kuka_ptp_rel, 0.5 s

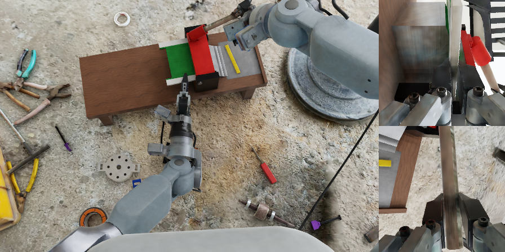R joints 10 50 -65 77 -12 -10 -32, 686 -146 303, 58 26 -77, 65 42 63, 15. L joints 52 -84 23 -54 -127 -32 40, 563 -6 194, 99 -11 0, 0 0 100, 6. Camera 104 7 1197, 29 -2 -96, -5 -100 0

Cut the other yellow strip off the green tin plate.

R: PTP_REL {A1 -2.73, A2 -1.26, A3 1.74, A4 -3.28, A5 3.04, A6 5.90, A7 3.92}
R: GRIP(0.0)
L: PTP_REL {A1 0.03, A2 0.07, A3 0.02, A4 -0.11, A5 -0.02, A6 0.00, A7 0.02}
L: GRIP(0.0)
